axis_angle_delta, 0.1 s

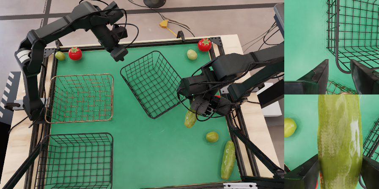R -65 -238 178, -14 7 -99, 58 81 -2, 43. L 184 57 175, -23 -38 -90, -80 -44 39, 25. Camera -278 -10 867, 37 -2 -93, -8 -100 -1

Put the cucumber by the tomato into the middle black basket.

right position: 2.0 1.9 0.0; rotation: -0.01 0.03 -1.00 7.3; gripper: 0.0
left position: 0.0 0.0 0.0; gripper: 2.4
